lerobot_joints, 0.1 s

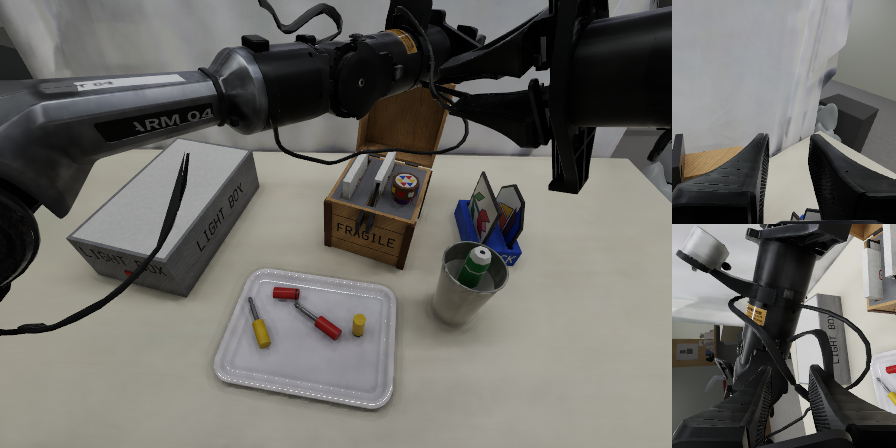R joints 21 57 -59 32 35 42, 270 -120 383, 68 63 -38, -15 -39 -91, 25. L joints -46 121 -109 -10 -4 3, 455 -172 353, 71 -70 -10, -69 -71 11, 27. Camera 20 -22 492, 68 0 -73, 2 -100 1
{"right_j1.pos": 21.4, "right_j2.pos": 56.8, "right_j3.pos": -59.0, "right_j4.pos": 32.3, "right_j5.pos": 35.5, "right_j6.pos": 42.4, "right_grip.pos": 25, "left_j1.pos": -45.9, "left_j2.pos": 121.5, "left_j3.pos": -109.1, "left_j4.pos": -10.1, "left_j5.pos": -3.7, "left_j6.pos": 3.2, "left_grip.pos": 28}

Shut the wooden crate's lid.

{"right_j1.pos": 21.4, "right_j2.pos": 56.8, "right_j3.pos": -59.0, "right_j4.pos": 32.3, "right_j5.pos": 35.5, "right_j6.pos": 42.4, "right_grip.pos": 27, "left_j1.pos": -46.7, "left_j2.pos": 127.8, "left_j3.pos": -106.7, "left_j4.pos": -35.1, "left_j5.pos": -24.4, "left_j6.pos": 29.0, "left_grip.pos": 28}
